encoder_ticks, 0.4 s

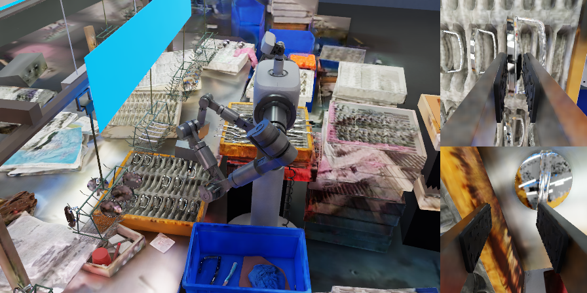R joints 116 -101 -81 -92 -7 108 13, 440 -250 188, 17 11 -98, -35 -92 -16, 39. L joints 44 99 119 88 -22 -117 -131, 408 51 282, 16 -18 -97, -99 -1 -16, 12. Camera 36 1616 1520, 11 -82 -56, -99 -14 0
3371,902,1131,999,1965,3272,2197,39,2549,3176,3399,3047,1799,712,555,12

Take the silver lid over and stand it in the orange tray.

3473,927,1137,1166,1893,3312,2231,40,2553,3167,3448,3026,1814,751,561,0
